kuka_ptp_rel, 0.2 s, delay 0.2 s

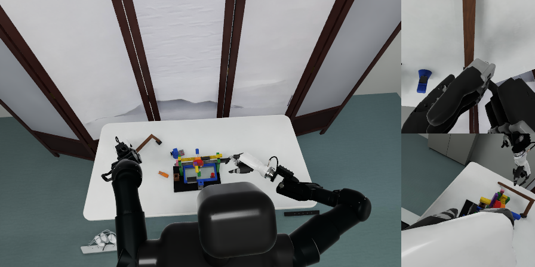R joints 64 -57 -7 103 -56 -23 24, 370 -93 225, -17 90 -41, 88 32 35, 33, tips -18 138 186, -13 183 189, -25 143 149, -46 148 144, -68 151 138. L joints -100 12 89 -57 -29 11 2, 567 379 98, 37 -45 -81, 78 62 1, 34, tips 44 114 189, 44 186 194, 49 130 149, 69 134 140, 89 138 129. Camera -104 41 1182, 57 -2 -82, -4 -100 -1

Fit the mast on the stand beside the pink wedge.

R: PTP_REL {A1 -0.88, A2 0.02, A3 0.08, A4 0.50, A5 0.73, A6 -0.88, A7 0.19}
R: GRIP(39.9)
L: PTP_REL {A1 -0.02, A2 -0.01, A3 0.05, A4 -0.04, A5 0.04, A6 0.02, A7 0.00}
L: GRIP(30.5)
